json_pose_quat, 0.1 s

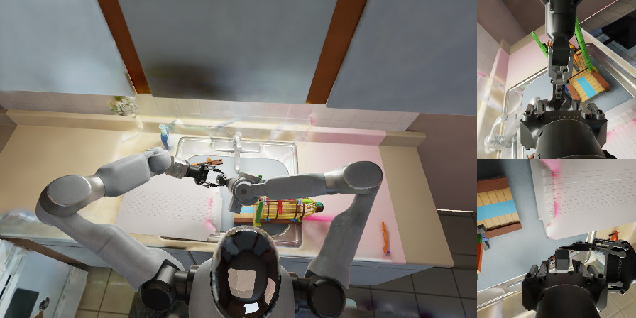R 446 104 169, 53 37 -76, 1 90 44, 45. L 443 109 171, 12 -78 -62, -86 23 -45, 51. Camera -95 11 1228, 52 3 -85, 6 -100 1
{"right": {"position": [0.446, 0.104, 0.169], "rotation": [0.267, 0.067, 0.937, 0.215], "gripper": 0.045}, "left": {"position": [0.443, 0.109, 0.171], "rotation": [0.172, 0.474, -0.764, 0.402], "gripper": 0.051}}

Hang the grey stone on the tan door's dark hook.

{"right": {"position": [0.431, 0.088, 0.194], "rotation": [0.262, 0.060, 0.942, 0.203]}, "left": {"position": [0.438, 0.102, 0.166], "rotation": [0.200, 0.491, -0.749, 0.398], "gripper": 0.010}}
